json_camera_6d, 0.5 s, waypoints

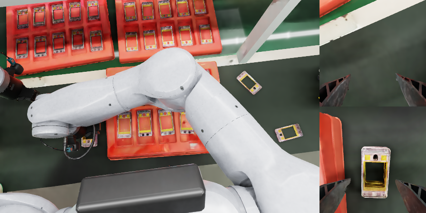R -255 88 768, -1 26 97, -100 7 -2, 65. L -445 -24 756, 0 26 97, 97 25 -7, 65. Camera 831, 0 -26 -97
{"right": {"position": [-0.255, 0.088, 0.768], "rotation": [0.075, 0.964, -0.255, -0.997, 0.071, -0.024], "gripper": 0.065}, "left": {"position": [-0.445, -0.024, 0.756], "rotation": [0.262, -0.932, 0.251, 0.965, 0.253, -0.069], "gripper": 0.065}}

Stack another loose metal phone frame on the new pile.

{"right": {"position": [-0.155, 0.045, 0.742], "rotation": [0.171, 0.970, -0.175, -0.980, 0.148, -0.135], "gripper": 0.066}, "left": {"position": [-0.446, -0.025, 0.756], "rotation": [0.263, -0.932, 0.250, 0.965, 0.254, -0.070], "gripper": 0.066}}
